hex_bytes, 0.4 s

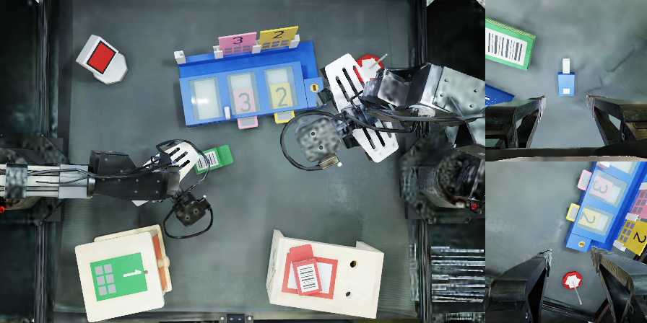R 153 600 101, -25 97 2, -50 -15 86, 42. L -154 796 36, -13 98 16, -78 0 -62, 47. Camera 853, 2 100 5, 100 -2 0

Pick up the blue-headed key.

80080080080080080056E8367FD876800800800454
